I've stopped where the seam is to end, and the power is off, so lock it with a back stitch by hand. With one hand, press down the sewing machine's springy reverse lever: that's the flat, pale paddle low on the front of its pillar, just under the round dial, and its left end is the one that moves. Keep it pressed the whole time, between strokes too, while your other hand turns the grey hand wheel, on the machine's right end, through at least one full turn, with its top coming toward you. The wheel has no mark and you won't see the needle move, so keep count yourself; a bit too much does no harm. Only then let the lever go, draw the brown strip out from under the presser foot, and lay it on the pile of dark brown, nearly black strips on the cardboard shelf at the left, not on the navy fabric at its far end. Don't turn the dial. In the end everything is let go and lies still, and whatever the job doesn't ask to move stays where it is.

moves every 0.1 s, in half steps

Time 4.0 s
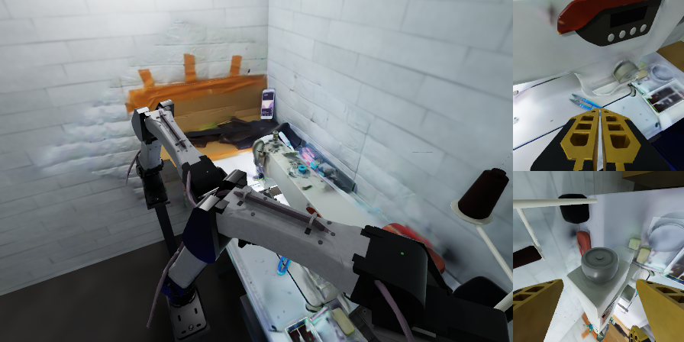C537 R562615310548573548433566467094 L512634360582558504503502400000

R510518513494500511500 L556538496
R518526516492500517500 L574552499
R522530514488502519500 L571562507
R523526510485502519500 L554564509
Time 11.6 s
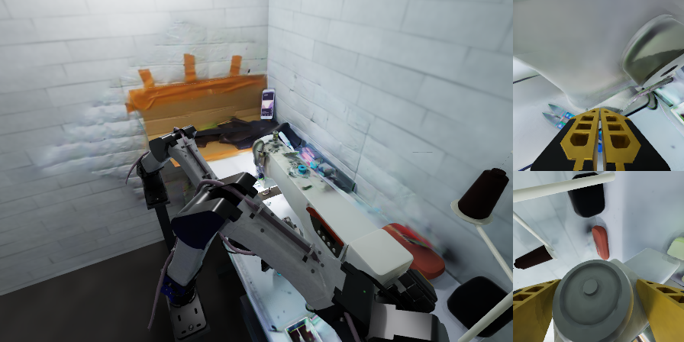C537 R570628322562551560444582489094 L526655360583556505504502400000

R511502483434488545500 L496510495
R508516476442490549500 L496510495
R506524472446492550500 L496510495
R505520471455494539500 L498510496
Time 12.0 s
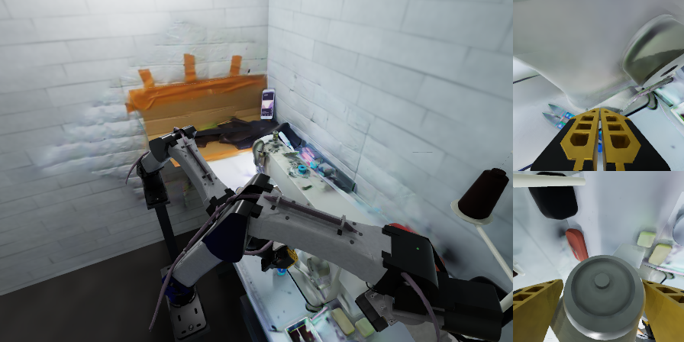C537 R570628322536580548423555468094 L526655360583556505504502400000

R505516474462494529500 L496510495
R502512478475496516500 L496510495
R503510482484496505500 L496510495
R499508489492496501495 L496510495
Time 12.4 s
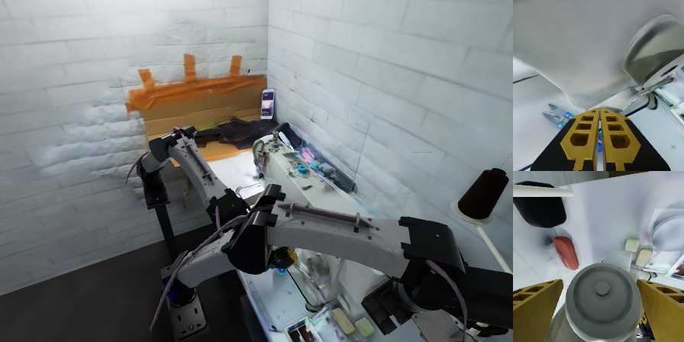C537 R571629319528588539418543461093 L526655360583556505504502400000

R496506495496496502495 L496510495
R497506498498496503490 L496510495
R497506498497496500490 L496510495
R498506499498496499490 L496510495
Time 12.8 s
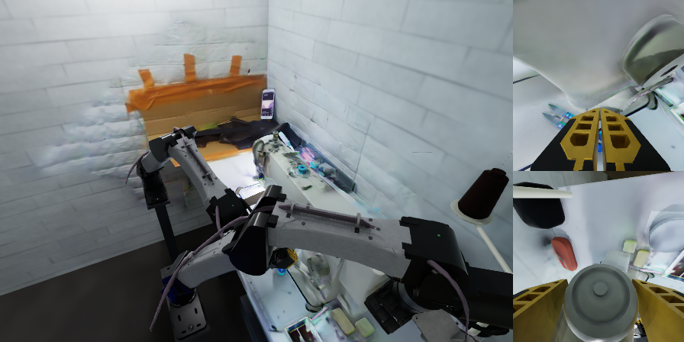C537 R570629319527589537419542460080 L526655360583556505504502400000

R497504500500498500490 L498510496
R496502502502498501490 L496510495
R499500502503500500490 L496510495
R500498503503500500491 L496510495
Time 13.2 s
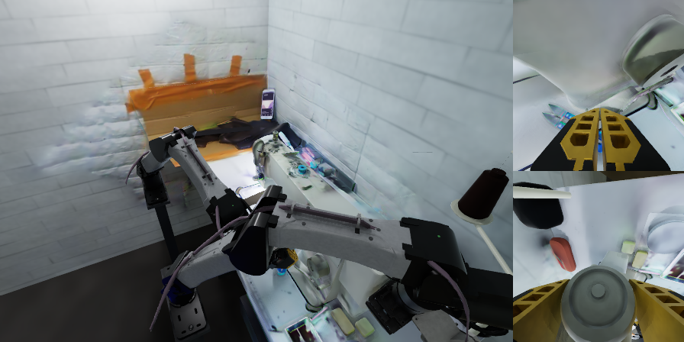C537 R570629319526589537419541459073 L526655360583556505504502400000

R500500503503500500495 L496510495
R500500503503500500495 L496510495
R500498503507500491495 L496510495
R502498504513500480505 L498510496
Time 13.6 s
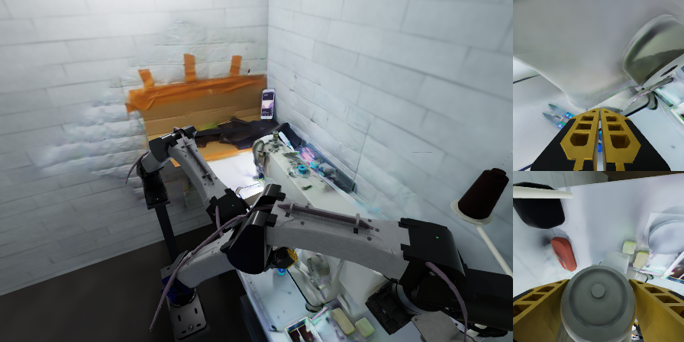C537 R570629319529588538420544460073 L526655360583556505504502400000

R502498507519500469500 L496508495
R502498507521500463500 L496510495
R502496507522500462500 L496510495
R502496507523500460500 L496508495
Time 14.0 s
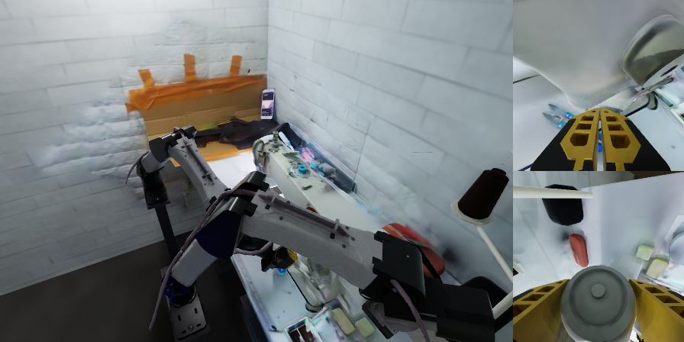C537 R571629319548574547433566466073 L526655360583556505504502400000

R502496507523500460500 L496510495
R502498507523500460500 L496510495
R502498507523500460500 L496510495
R502496507524500463500 L496510495
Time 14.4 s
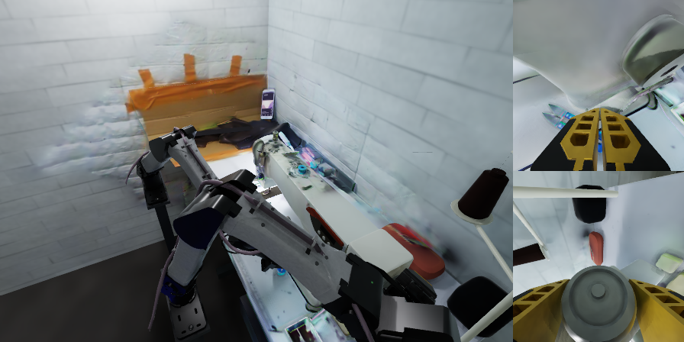C537 R572628319565551556454585477073 L526655360583556505504502400000

R501496506524500463500 L496510495
R501496506524500463500 L496510495
R501496506523502464500 L496510495
R502498504520502468500 L496508495
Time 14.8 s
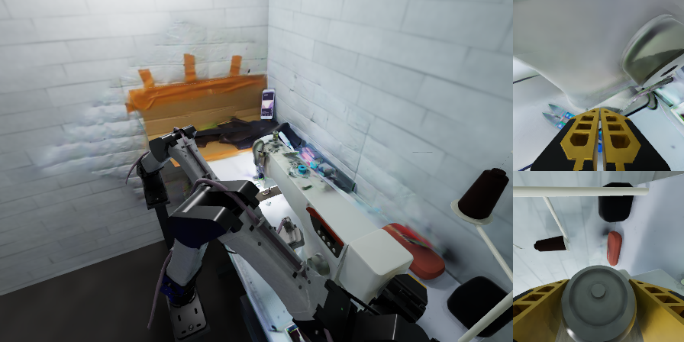C537 R572627320575524561479597489073 L526655360583556505504502400000

R502498504520502470500 L496510495
R502498504520500470500 L496510495
R503500502520500475500 L496510495
R503500502519500479500 L496510495
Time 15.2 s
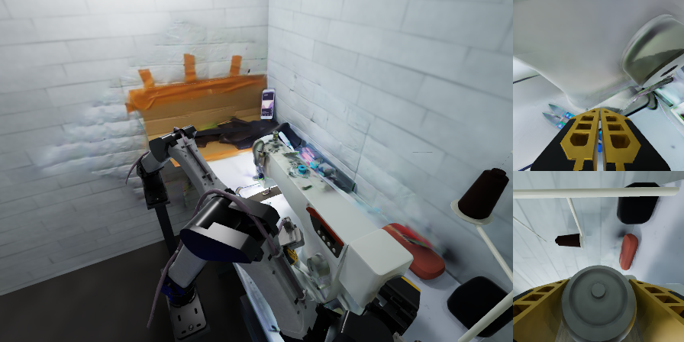C537 R572626320578501562500600499073 L526655360583556505504502400000

R503502502513500490500 L496510495
R504502501507500501500 L496508495
R504502501 L496510495
R504502501 L496510495
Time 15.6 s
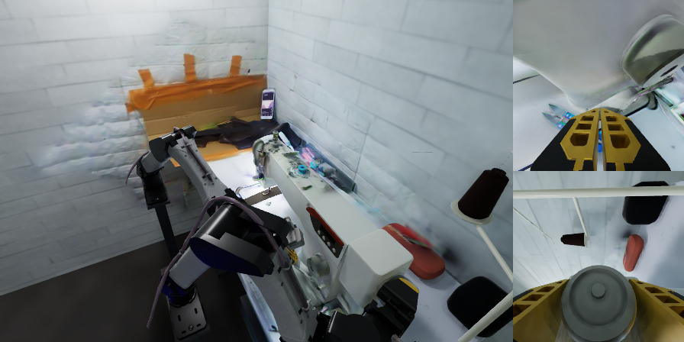C537 R572626320578496562504600501073 L526655360583556505504502400000

R504500501 L496510495
R504502501 L496510495
R504500501 L496510495
R504500501 L496510495
R504500501 L496510495
L496510495
L496510495
L496510495
L496510495
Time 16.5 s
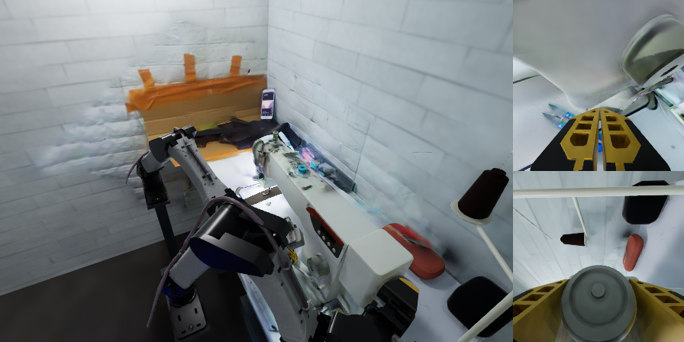C537 R572626320578497562504600501073 L526655360583556505504502400000

R503500502502502501521 L496510495
R503500502502502501521 L496510495
R503496500500502497512 L496510495
R502494491 L496510495
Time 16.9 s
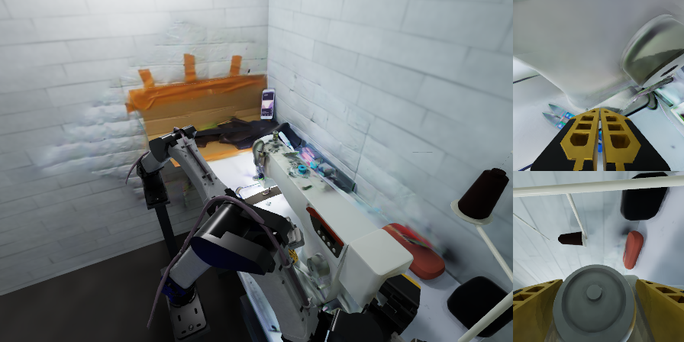C537 R572626321577497563501600503093 L526655360583556505504502400000

R500494490498504496500 L496510495
R500498490 L496510495
R501500493495502506500 L496510495
R500502497491502515500 L496510495
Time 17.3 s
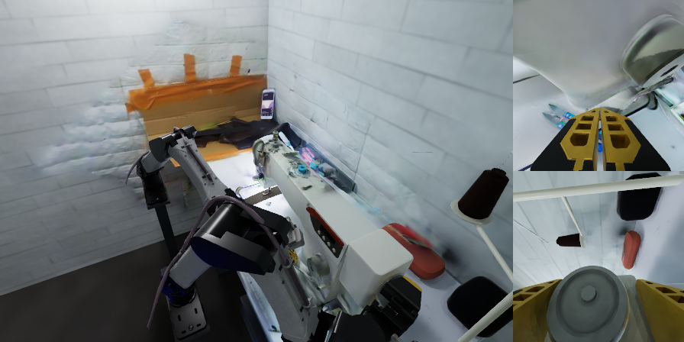C537 R572628321578501563495600505094 L526655360583556505504502400000

R500488497481500518500 L496510495
R501488496472500519500 L496510495
R502488494463500522500 L498510496
R503490492455498526500 L496510495
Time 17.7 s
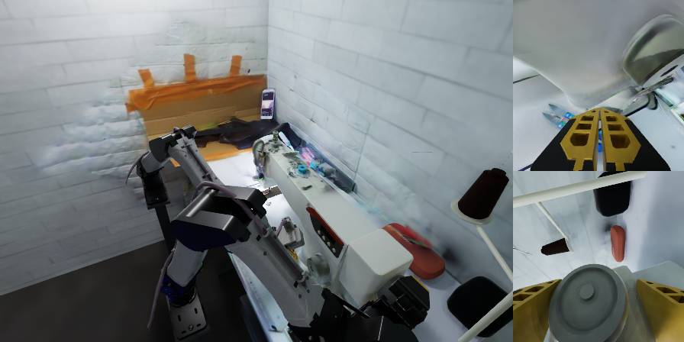C537 R571629321573524564468595502094 L526655360583556505504502400000

R505490491446496531500 L496510495
R507494491439494536500 L496510495
R510496490434490543500 L496510495
R515500487435486548500 L496510495
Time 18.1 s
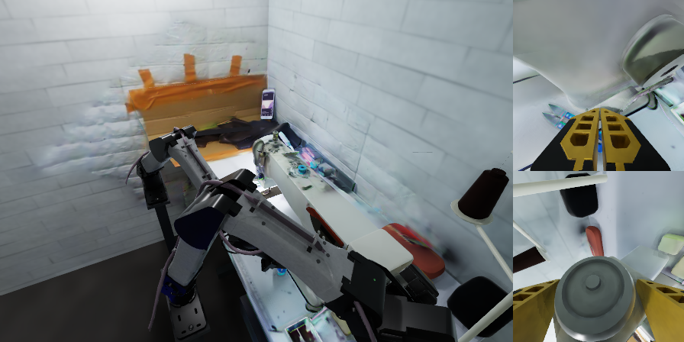C537 R569628322556560558437576483094 L526655360583556505504502400000

R516508479440488547500 L496510495
R513514477447490545500 L496510495
R508514476456492537500 L496510495
R509510479465494529500 L496510495
